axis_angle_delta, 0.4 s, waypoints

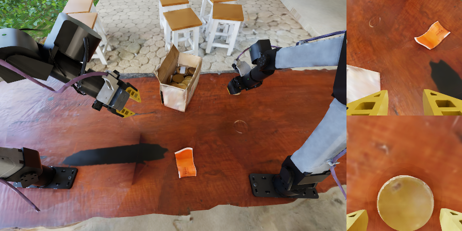R 409 -328 32, 36 16 -92, 39 -92 0, 63. L 150 65 229, -7 -73 -68, -83 41 -36, 28. Camera -91 -58 552, 55 4 -84, 4 -100 -2

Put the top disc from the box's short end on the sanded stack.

right position: -0.8 -0.4 5.0; rotation: 0.18 -0.96 0.19 2.0; gripper: 6.4
left position: 0.0 0.0 0.0; rotation: -0.71 -0.66 0.25 0.1
